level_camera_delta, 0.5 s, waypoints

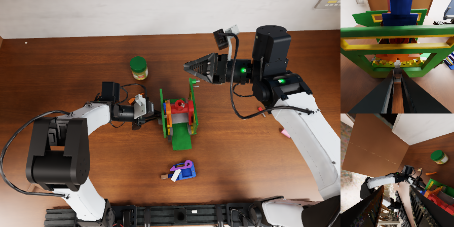R 48 457 299, -96 20 19, 26 86 44, 51. L -51 719 271, 90 42 9, 9 2 -100, 13. Camera 785, -1 93 36, 100 1 0

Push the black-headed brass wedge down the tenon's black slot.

R500500500500500500501 L501502501501501502517
